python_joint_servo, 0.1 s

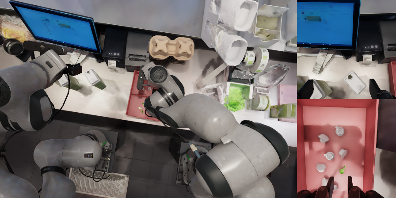R joints 35 13 4 -142 -11 158 -40, 385 2 74, 9 0 -100, 100 -3 9, 26. L joints 8 -63 3 -162 -1 126 11, 348 366 395, 46 2 -89, 0 -100 -3, 89. Camera 183 15 1104, 11 2 -99, 16 -99 0
right.servo_j([0.606, 0.219, 0.065, -2.481, -0.192, 2.761, -0.705])
right.gripper.move(0.026)
left.servo_j([0.145, -1.098, 0.055, -2.829, -0.015, 2.206, 0.193])
left.gripper.move(0.089)

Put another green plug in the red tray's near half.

right.servo_j([0.605, 0.216, 0.064, -2.483, -0.194, 2.755, -0.707])
